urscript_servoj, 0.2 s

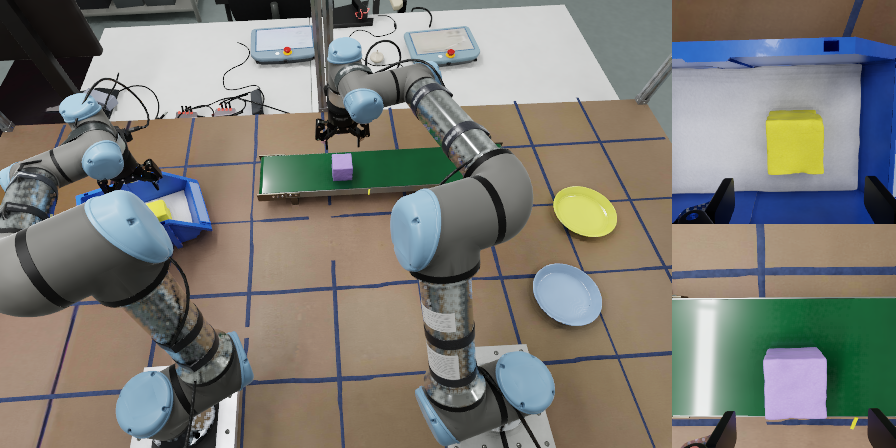R joints 105 -56 66 -102 -89 15, 669 -52 200, 1 0 -100, 1 -100 0, 88. L joints -63 -104 -100 -66 91 8, 557 516 179, 1 0 -100, 32 -95 0, 87. Camera -124 -11 1096, 51 -1 -86, -5 -100 -2
servoj([1.8374, -0.9833, 1.1584, -1.7736, -1.5469, 0.2701]) # right
rq_move(0) # right
servoj([-1.1051, -1.8089, -1.7372, -1.1572, 1.5866, 0.1476]) # left
rq_move(1) # left

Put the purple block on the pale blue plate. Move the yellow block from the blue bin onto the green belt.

servoj([1.8417, -0.9514, 1.2339, -1.8785, -1.5471, 0.2743]) # right
servoj([-1.1058, -1.8818, -1.8151, -1.0116, 1.5871, 0.1469]) # left
